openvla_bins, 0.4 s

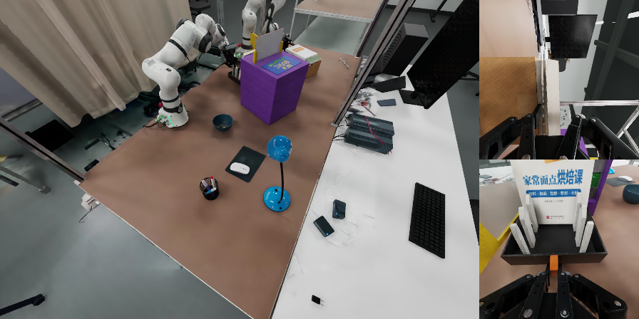R -36 -777 1499, 45 86 23, -79 50 -36, 15. L 493 -1038 1619, 60 62 -50, -3 -61 -79, 53. Camera 861, -1 -59 -81

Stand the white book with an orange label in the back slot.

128 128 128 128 128 128 1 128 128 128 129 128 128 0
